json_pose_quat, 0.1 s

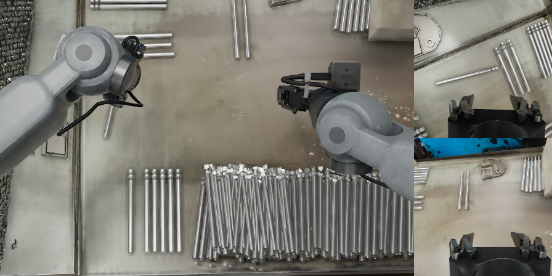R 559 -226 115, 53 9 -84, 3 -100 -9, 70. L 594 78 96, 32 -5 -95, 87 -39 31, 69. Camera 112 -49 1229, 31 -1 -95, -2 -100 0
{"right": {"position": [0.559, -0.226, 0.115], "rotation": [0.047, -0.960, -0.003, -0.276], "gripper": 0.070}, "left": {"position": [0.594, 0.078, 0.096], "rotation": [0.110, 0.825, 0.542, 0.119], "gripper": 0.069}}

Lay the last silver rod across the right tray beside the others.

{"done": true}
